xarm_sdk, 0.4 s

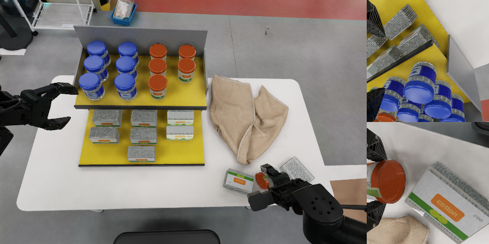R 322 -382 22, 38 -9 -92, 88 33 33, 59. L 514 293 237, 49 -43 -76, 66 -39 64, 83. Camera 149 -2 866, 44 -6 -89, -2 -100 6
right.set_servo_cartesian([322.4, -381.6, 21.9, 160.2, 11.8, 106.4])
right.set_gripper_position(533)
left.set_servo_cartesian([513.6, 293.4, 237.4, 140.1, 5.3, 55.1])
left.set_gripper_position(745)

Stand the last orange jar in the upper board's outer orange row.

right.set_servo_cartesian([321.9, -382.0, 41.2, 160.4, 11.8, 106.4])
right.set_gripper_position(170)
left.set_servo_cartesian([513.7, 293.4, 237.5, 140.0, 5.4, 55.1])
left.set_gripper_position(742)
